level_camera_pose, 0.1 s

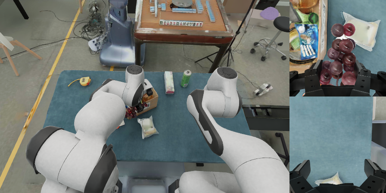R 300 794 406, 1 100 1, -4 1 -100, 85. L -34 902 504, 0 100 -1, 51 0 -86, 48. Camera 1119, 2 84 54, 100 -2 0
R575699352501600501496501400085 L491726376500600499551500414048

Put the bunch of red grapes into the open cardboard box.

L496725392500600499542500409008
